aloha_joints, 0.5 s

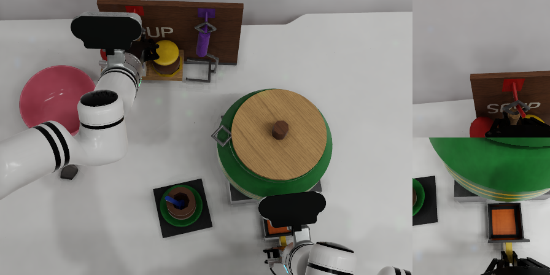R joints 20 105 -150 -108 -163 -83 250, 211 -135 26, 21 2 -98, 8 -100 0, 10. L joints -66 -97 156 59 155 41 -267, 581 118 151, 73 -6 -68, -8 -100 0, 16. Camera 99 11 1040, 31 -1 -95, -4 -100 0
[-1.150, -1.698, 2.719, 1.037, 2.711, 0.716, -4.652, 0.26, 0.342, 1.834, -2.616, -1.885, -2.852, -1.454, 4.361, 0.16]

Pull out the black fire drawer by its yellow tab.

[-1.158, -1.695, 2.719, 1.032, 2.685, 0.713, -4.634, 0.44, 0.338, 1.826, -2.626, -1.894, -2.854, -1.451, 4.367, 0.38]
